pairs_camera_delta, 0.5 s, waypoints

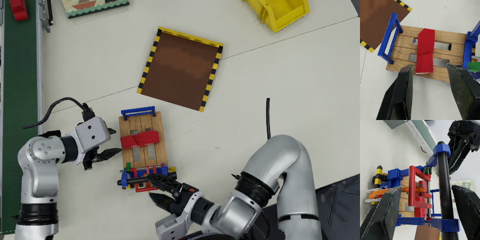R -55 134 798, -84 -33 42, -6 -73 -68, 54. L -138 45 834, 67 -9 74, 39 89 -24, 36. Camera 947, 0 -34 -94

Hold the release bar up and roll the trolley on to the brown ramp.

R: position x=+0 y=+0 z=+0 rotation rx=-0.1 ry=+0.0 rz=+0.0 grip=+1 | L: position x=-39 y=+23 z=-34 rotation rx=+1.1 ry=-0.1 rz=-6.9 grip=-2
